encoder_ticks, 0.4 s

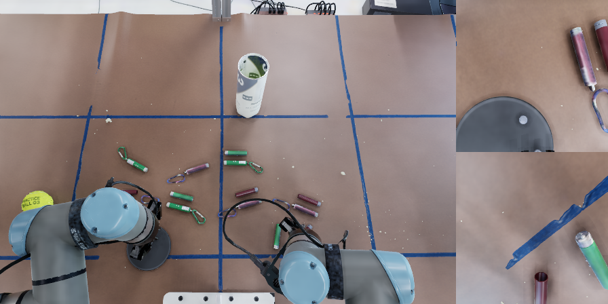R joints 5 -71 115 -105 74 -49, 255 -224 26, 31 -29 -90, 68 73 0, 29. L joints -16 -112 -109 -95 -101 -153, 261 161 28, 0 0 -100, 96 -28 0, 22. Camera 186 -20 795, 35 -1 -94, -2 -100 1
2107,1237,3352,854,2892,1495,29,1863,775,812,972,899,304,22

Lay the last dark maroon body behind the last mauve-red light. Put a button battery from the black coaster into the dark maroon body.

2106,1237,3335,869,2891,1497,29,1865,775,828,957,900,303,22
